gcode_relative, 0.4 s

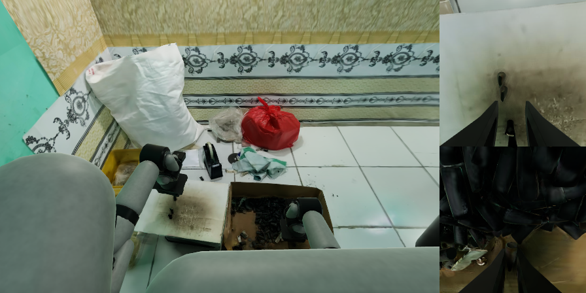R 381 -195 13, 7 -1 -100, -6 -100 1, 11. L 485 215 173, 21 -5 -98, -25 -97 0, 26. Base. Camera 62 60 818, 70 0 -71, -1 -100 -1

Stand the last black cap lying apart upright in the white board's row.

T1 G91 G1 X-0.2 Y2.2 Z-1.6 A0.4 B0.7 C0.0 S15.1
T2 G91 G1 X-0.3 Y6.2 Z1.6 A0.9 B0.0 C0.4 S27.5
